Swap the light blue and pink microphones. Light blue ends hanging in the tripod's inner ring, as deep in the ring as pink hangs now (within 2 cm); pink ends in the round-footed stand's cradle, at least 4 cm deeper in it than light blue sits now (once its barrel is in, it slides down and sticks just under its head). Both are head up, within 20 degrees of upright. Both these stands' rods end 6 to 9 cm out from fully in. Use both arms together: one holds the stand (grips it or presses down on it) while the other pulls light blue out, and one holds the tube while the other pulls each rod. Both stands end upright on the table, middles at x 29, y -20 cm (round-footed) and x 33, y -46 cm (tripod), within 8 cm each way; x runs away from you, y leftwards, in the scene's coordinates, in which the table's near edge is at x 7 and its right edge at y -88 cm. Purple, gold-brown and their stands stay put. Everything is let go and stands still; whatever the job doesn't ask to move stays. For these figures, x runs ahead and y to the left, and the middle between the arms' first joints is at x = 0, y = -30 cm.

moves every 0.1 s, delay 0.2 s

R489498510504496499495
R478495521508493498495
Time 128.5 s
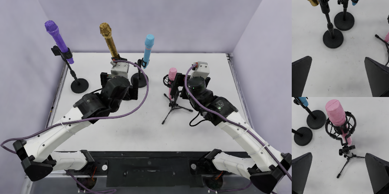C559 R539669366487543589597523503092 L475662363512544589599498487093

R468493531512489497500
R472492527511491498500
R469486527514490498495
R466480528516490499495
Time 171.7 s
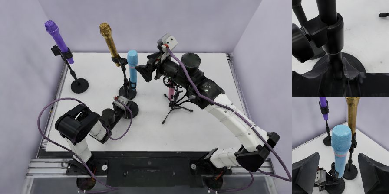C559 R495628367421499561561503579068 L475723375550515585586498450015

R503515498494501494500
R503511498495501495500
R502509498495501495500
R502506498497501497500
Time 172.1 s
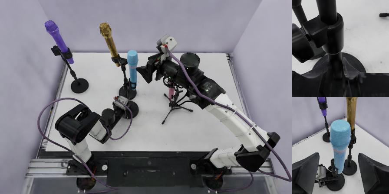C559 R496632367421505562562504579068 L475723375550515585586498450015

R501503498
R501502499
hold
hold
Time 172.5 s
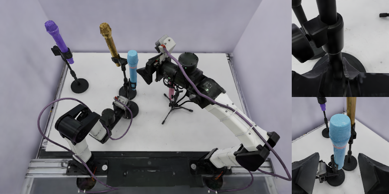C559 R496633366422509562563504578068 L475723375550515585586498450015

hold
R501498499
R501498499
R501498499
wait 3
R490498509
R482498517
R479497519501500502500
R476498521
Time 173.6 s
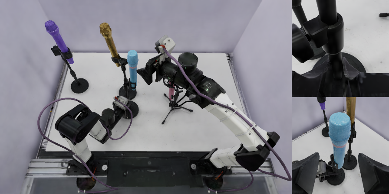C559 R496633367422509562563504578068 L475723375550515585586498450015

R478498518
R481492516502500503500
R485489513502500503500
R487491511502500503500
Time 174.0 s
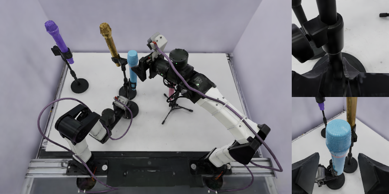C559 R490636372422511562563504578068 L475723375550515585586498450015

R488492510502500503500
R488495510502500503500
R487496510
R487495510
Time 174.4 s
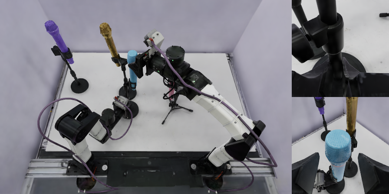C559 R487634374422509562562504578068 L475723375550515585586498450015

R487494510
R489494509
R492494507
R494495505
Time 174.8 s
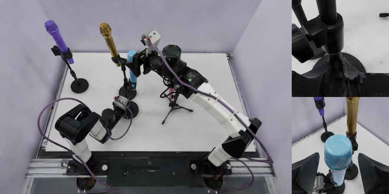C559 R485635376422509562562504578068 L475723375550515585586498450015

R495495504
R495495504
R495495504
R495496504
R496497503
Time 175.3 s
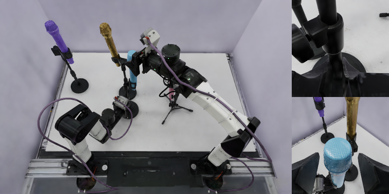C559 R484634377422508562562504578068 L475723375550515585586498450015

R498499501
R500499500499500500460
R501500499499500500460
R501500499499500500460
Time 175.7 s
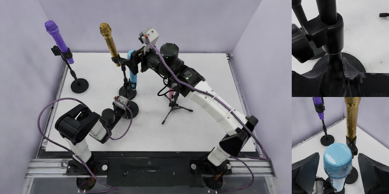C559 R483633378422507562562504578062 L475723375550515585586498450015

R500501499499500500460
R500501499499500500460
R500501499499500500460
hold
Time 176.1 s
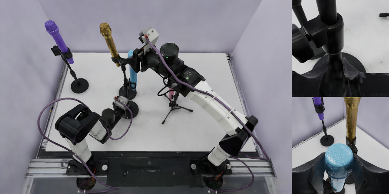C559 R483633378422506562563504578045 L475723375550515585586498450015

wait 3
R501493499
R501486499
R502477499
R503468498
R506456496503500503490
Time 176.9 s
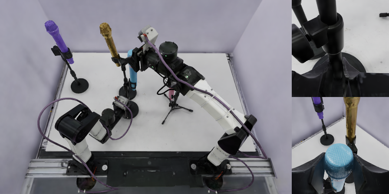C559 R483633379422509562563504578045 L475723375550515585586498450015

R509445495504500504490
R511444493505499505490
R509456495503499503490
R505488499
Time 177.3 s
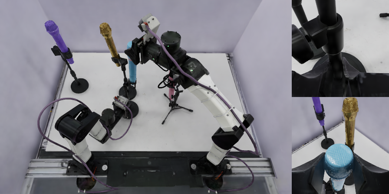C559 R484619378423504563563504577045 L475723375550515585587498450015

R501509504496500495490
R499522506495500494490
R499519506496500495490
R500512505498500497490
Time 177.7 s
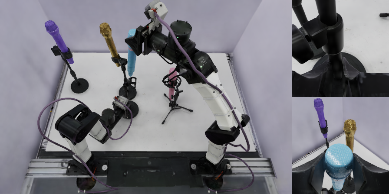C559 R485608376422499563563504578045 L475723375550515585587498450015

R501509505499500497490
R500509505
R500508504
R499507503
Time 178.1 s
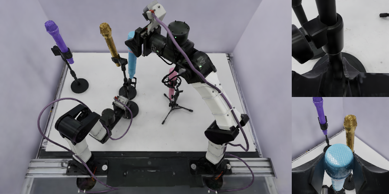C559 R485610376422501563563505578045 L475723375550515585587498450015

R499506503
R499504503
hold
hold
